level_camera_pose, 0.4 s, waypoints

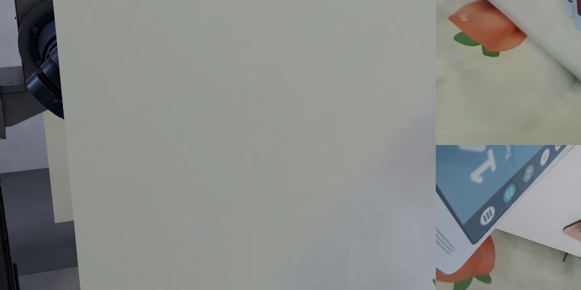R 231 590 1208, 38 84 38, -75 5 66, 85. L -91 566 1847, 28 63 72, -62 69 -37, 92. Camera 742, 0 37 93, 100 0 0
R558647552538584538425505566085 L477641712528563572438569463092

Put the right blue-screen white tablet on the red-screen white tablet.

R555644553535583542423500564072 L477641712528563572437569464092
